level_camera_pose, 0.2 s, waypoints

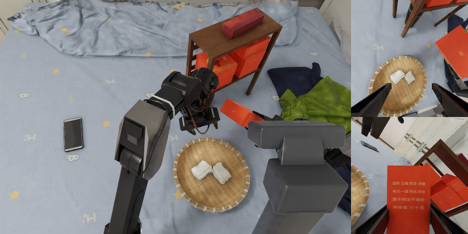R 276 655 404, -53 31 79, 45 -69 57, 49. L 109 634 355, 36 93 5, 92 -37 11, 67. Camera 876, 2 85 53, 100 -2 0
R569664351447531579545431557049 L527659339536593505592463511067

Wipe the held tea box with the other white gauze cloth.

R572663354448530580545430556005 L527674334521598498593479469066
